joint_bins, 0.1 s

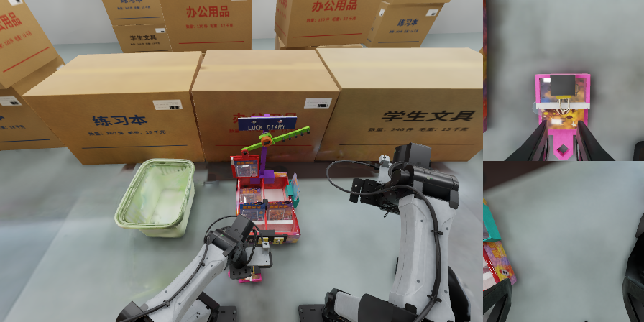R joints -24 75 95 -83 -1 -2, 250 -309 296, 42 -17 -89, -37 -93 0, 97. L joints -33 62 38 -55 15 53, 137 60 73, 2 -33 -94, -100 -6 0, 25. Camera -71 69 822, 68 1 -73, -1 -100 -2

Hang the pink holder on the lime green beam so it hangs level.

128 128 128 128 128 128 254 128 128 128 128 128 128 67
